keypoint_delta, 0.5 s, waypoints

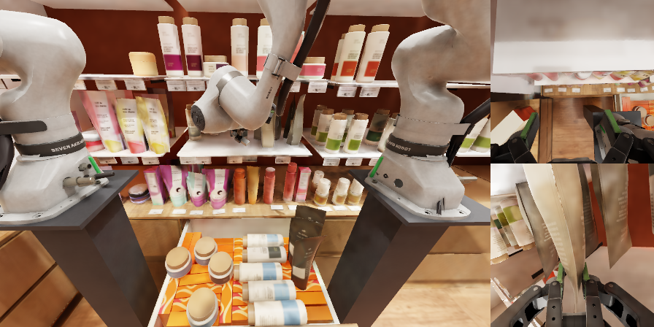R 93 138 717, 64 9 76, -73 -25 64, 27. L -700 -105 547, 0 87 49, 100 -2 4, 91. Camera 851, 1 46 89, 100 -1 0

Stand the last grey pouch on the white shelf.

R544492539482497516520515482 L500500500504500500495500500
